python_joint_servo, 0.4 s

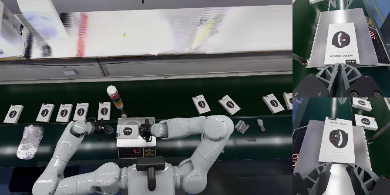R joints -134 66 129 -135 96 6 -6, 286 58 178, 18 60 -78, 98 -3 20, 32. L joints 29 10 -18 -113 -40 -3 -67, 291 263 177, 6 -65 -76, -99 3 -11, 0. Camera 50 6 1267, 41 0 -91, -3 -100 -2
right.servo_j([-2.346, 1.148, 2.244, -2.356, 1.684, 0.111, -0.105])
right.gripper.move(0.032)
left.servo_j([0.505, 0.170, -0.309, -1.980, -0.699, -0.051, -1.177])
left.gripper.move(0.000)

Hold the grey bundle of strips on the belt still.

right.servo_j([-2.117, 1.084, 2.092, -2.351, 1.957, 0.366, 0.080])
